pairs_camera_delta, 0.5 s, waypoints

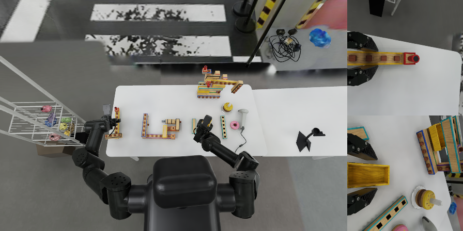R 258 57 1367, 35 -31 88, 87 44 -20, 63. L -453 39 1388, -3 -8 100, 100 -9 2, 31. Camera 1337, -1 -37 -93

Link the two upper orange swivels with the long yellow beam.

R: position x=+31 y=-6 z=-20 rotation rx=-6.8 ry=-4.1 rz=-4.6 grip=-13 | L: position x=+41 y=-15 z=-53 rotation rx=+0.5 ry=+0.0 rz=+0.9 grip=-31
